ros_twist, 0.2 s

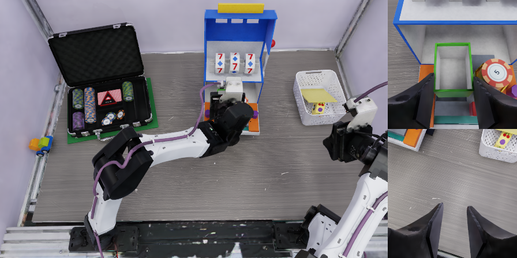R 197 -336 250, 79 21 -57, 26 -97 0, 30. L 381 -72 167, 96 -4 -27, -4 -100 0, 48. Camera -168 15 970, 49 1 -87, -1 -100 -2

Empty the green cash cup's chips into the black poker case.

right_twist: {linear: {x: 0.000, y: 0.000, z: 0.000}, angular: {x: 0.00, y: 0.00, z: 0.00}}
right_gripper: {position: 0.030}
left_twist: {linear: {x: 0.001, y: 0.000, z: 0.003}, angular: {x: 0.00, y: 0.00, z: 0.00}}
left_gripper: {position: 0.041}
